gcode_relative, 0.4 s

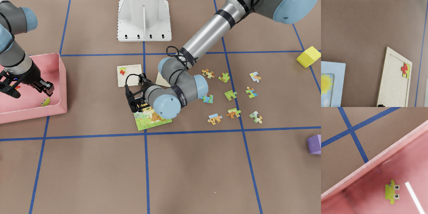R 433 -392 78, 0 0 -100, -45 -89 0, 40. L 374 -22 17, -68 -29 -67, -62 -26 74, 0. Camera 849 2 815, -41 6 -91, 6 100 4

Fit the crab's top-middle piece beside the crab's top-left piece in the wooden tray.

T1 G91 G1 X-0.3 Y-3.8 Z-7.8 A0.0 B0.0 C-0.1 S39.0
T2 G91 G1 X0.0 Y0.0 Z0.0 A0.0 B0.0 C0.0 S0.1
